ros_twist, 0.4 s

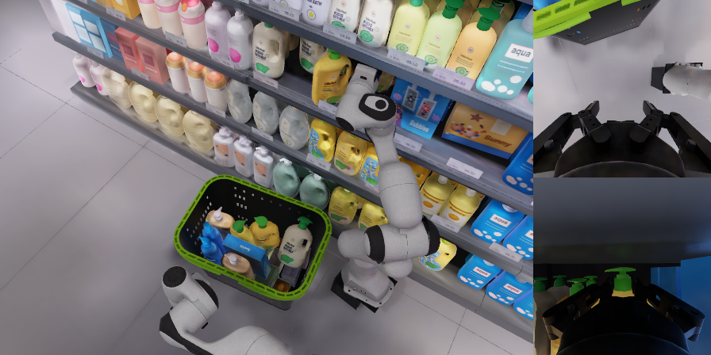R 317 -673 998, 22 -93 28, -97 -23 0, 31. L 322 304 444, -5 2 -100, -100 3 5, 85. Camera -166 485 1991, 36 -42 -83, -76 -65 0

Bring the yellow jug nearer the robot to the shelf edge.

right_twist: {linear: {x: -0.034, y: 0.084, z: 0.001}, angular: {x: 0.00, y: 0.00, z: -0.27}}
right_gripper: {position: 0.017}
left_twist: {linear: {x: 0.000, y: 0.000, z: 0.000}, angular: {x: 0.00, y: 0.00, z: 0.00}}
left_gripper: {position: 0.085}
